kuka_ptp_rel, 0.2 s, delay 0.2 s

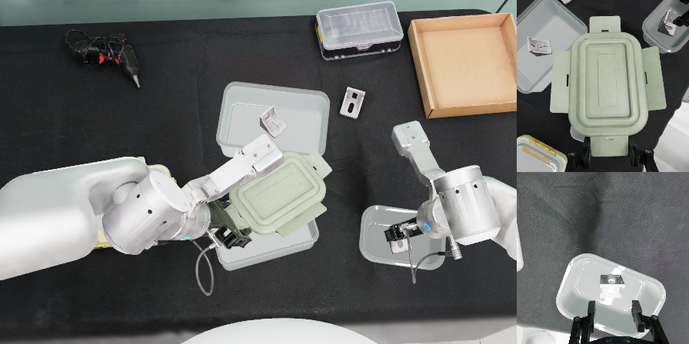R joints 82 62 -98 -108 135 47 -56, 392 -243 84, 18 4 -98, 23 -97 0, 45. L joints -111 37 121 -114 -112 40 17, 392 42 169, 25 -37 -89, -82 -57 0, 44. Camera 107 14 1055, 38 -1 -93, -4 -100 0

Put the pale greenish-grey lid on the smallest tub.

R: GRIP(46.1)
L: PTP_REL {A1 -2.41, A2 1.88, A3 -3.47, A4 -0.81, A5 -2.61, A6 2.97, A7 -0.16}
L: GRIP(0.0)
